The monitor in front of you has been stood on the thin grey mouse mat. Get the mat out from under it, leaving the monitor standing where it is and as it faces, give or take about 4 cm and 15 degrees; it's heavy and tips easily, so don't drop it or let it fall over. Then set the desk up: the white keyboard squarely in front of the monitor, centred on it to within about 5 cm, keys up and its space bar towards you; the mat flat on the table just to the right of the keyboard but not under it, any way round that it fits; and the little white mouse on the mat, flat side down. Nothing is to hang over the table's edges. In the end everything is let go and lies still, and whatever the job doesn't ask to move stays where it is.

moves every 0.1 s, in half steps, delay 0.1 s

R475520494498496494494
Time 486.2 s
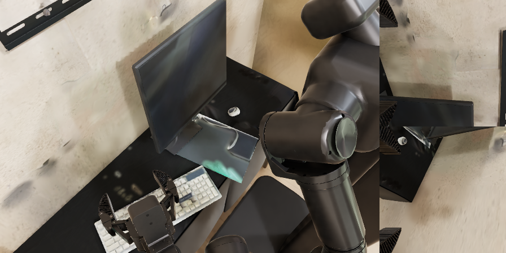C555 R616652511420558515517497599106e687639424 L463653320454527584588500548106e570664273

R452538488497492488494
R420562475494486480484
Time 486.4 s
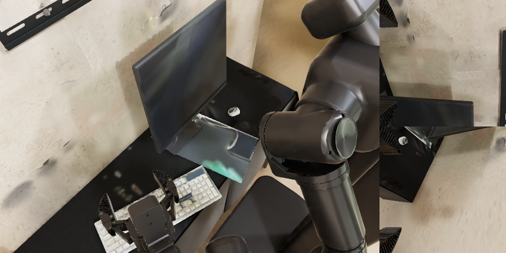C555 R612656511422561513514497599103e687638426 L463653320454527584588500548106e570664273

R405578470493484474486
R398586458493484474480
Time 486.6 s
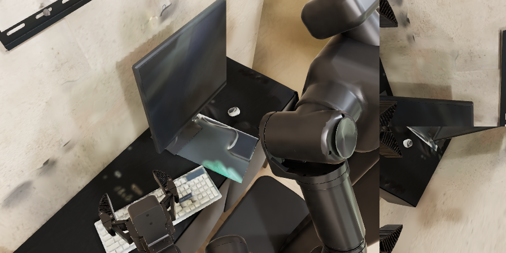C555 R605661509426566510511497599096e686637429 L463653320454527584588500548106e570664273

R400586454494486475486
R403588448493486478485
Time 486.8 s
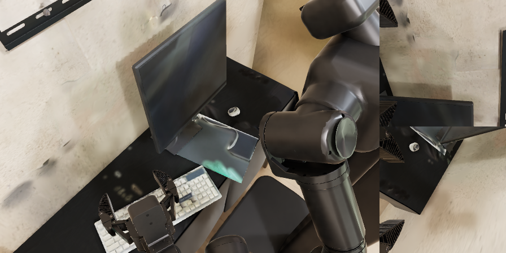C555 R593672504433575504506499600082e684634437 L463653320454527584588500548106e570664273

R405586447494486480491
R410590441494486483493
